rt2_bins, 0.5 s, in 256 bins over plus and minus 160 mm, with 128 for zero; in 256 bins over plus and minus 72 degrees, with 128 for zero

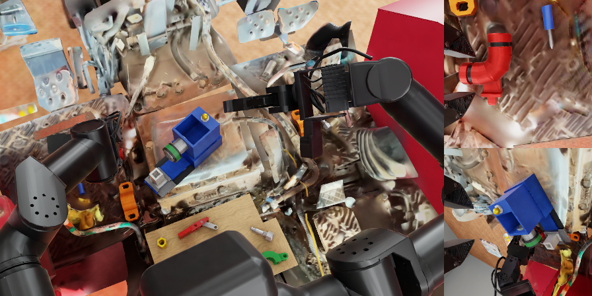R 474 -215 330, 51 62 -59, -21 76 61, 42. L 614 87 48, 23 -5 -97, 95 -18 24, 49. Camera 7 4 1167, 41 -16 -90, -38 -93 0

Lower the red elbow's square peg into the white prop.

0 128 128 128 128 128 128 152 130 128 117 128 128 128 136
